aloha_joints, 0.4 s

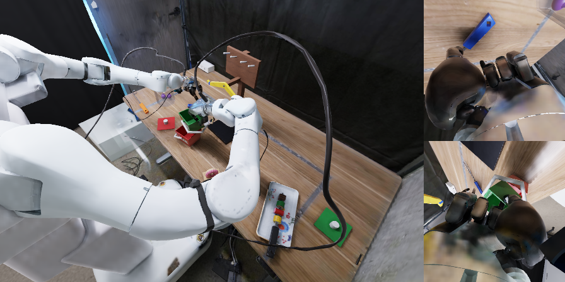R joints -1 -49 -64 -93 -50 53 3, 470 13 177, 13 24 -96, -14 -96 -25, 1, tips -15 -156 237, -17 -165 237, -5 -142 145, 21 -138 143, 37 -147 131. L joints 11 45 66 -96 11 67 -9, 665 276 71, 14 -13 -98, 69 72 0, 50, tips -46 138 233, -47 199 231, -20 155 132, 0 156 130, 15 166 116. Camera 142 -497 750, 40 50 -76, 77 -64 -1
[0.196, 0.789, 1.158, -1.673, 0.188, 1.167, -0.157, 0.53, -0.046, 0.138, 0.233, -0.047, 0.199, 0.231, -0.020, 0.155, 0.132, 0.000, 0.156, 0.130, 0.015, 0.166, 0.116, -0.011, -0.852, -1.112, -1.625, -0.878, 0.931, 0.049, 0.01, -0.015, -0.156, 0.237, -0.017, -0.165, 0.237, -0.005, -0.142, 0.145, 0.021, -0.138, 0.143, 0.037, -0.147, 0.131]

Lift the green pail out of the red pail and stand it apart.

[0.196, 0.789, 1.158, -1.673, 0.188, 1.167, -0.157, 0.52, -0.046, 0.138, 0.233, -0.047, 0.199, 0.231, -0.020, 0.155, 0.132, 0.000, 0.156, 0.130, 0.015, 0.166, 0.116, -0.291, -1.163, -1.005, -2.117, -0.732, 0.348, 0.293, 0.00, -0.015, -0.156, 0.237, -0.017, -0.165, 0.237, -0.005, -0.142, 0.145, 0.021, -0.138, 0.143, 0.037, -0.147, 0.131]
